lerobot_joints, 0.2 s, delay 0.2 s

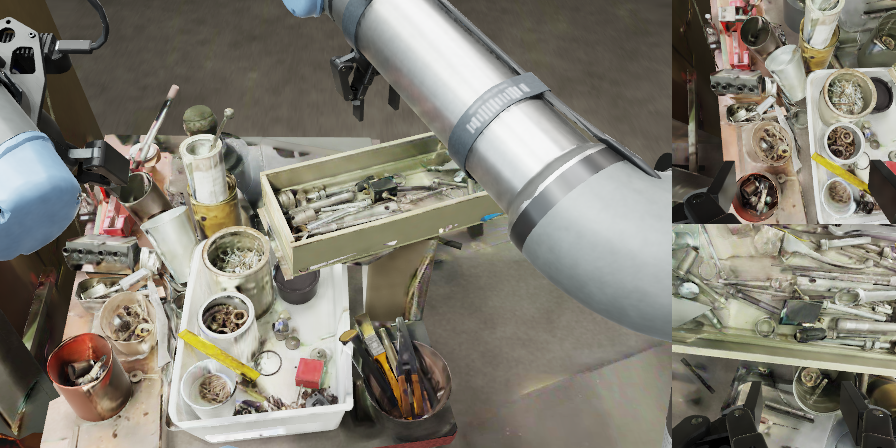R joints -59 -109 -61 -100 90 182, 608 -40 362, 0 -1 -100, -46 89 -1, 55. L joints -45 -53 -111 -85 70 41, 368 308 417, 48 0 -88, 0 -100 0, 87. Camera -106 19 854, 69 0 -72, 1 -100 1
{"right_j1.pos": -59.1, "right_j2.pos": -109.4, "right_j3.pos": -61.5, "right_j4.pos": -99.5, "right_j5.pos": 89.7, "right_j6.pos": 182.5, "right_grip.pos": 63, "left_j1.pos": -44.9, "left_j2.pos": -52.5, "left_j3.pos": -110.8, "left_j4.pos": -85.4, "left_j5.pos": 70.4, "left_j6.pos": 40.6, "left_grip.pos": 100}

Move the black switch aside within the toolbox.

{"right_j1.pos": -58.2, "right_j2.pos": -102.0, "right_j3.pos": -83.8, "right_j4.pos": -84.5, "right_j5.pos": 89.8, "right_j6.pos": 197.8, "right_grip.pos": 63, "left_j1.pos": -44.9, "left_j2.pos": -52.5, "left_j3.pos": -110.8, "left_j4.pos": -85.4, "left_j5.pos": 70.4, "left_j6.pos": 40.6, "left_grip.pos": 100}
